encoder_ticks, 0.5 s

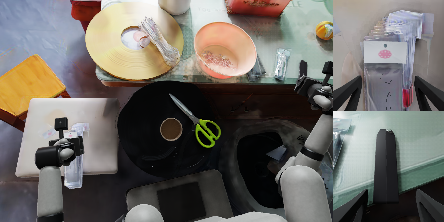R joints 4 28 49 -120 34 77 1, 424 -556 17, 66 -40 -64, -52 -86 1, 62. L joints 13 57 17 -116 56 71 0, 401 405 -154, 37 -2 -93, -5 -100 0, 67. Camera 150 173 719, 34 -18 -92, -22 -97 11
2093,2365,2610,681,2429,2927,2065,62,2194,2698,2247,726,2681,2853,2047,67

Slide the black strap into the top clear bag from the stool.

2091,2362,2607,679,2431,2933,2063,49,2192,2699,2246,727,2677,2854,2048,59
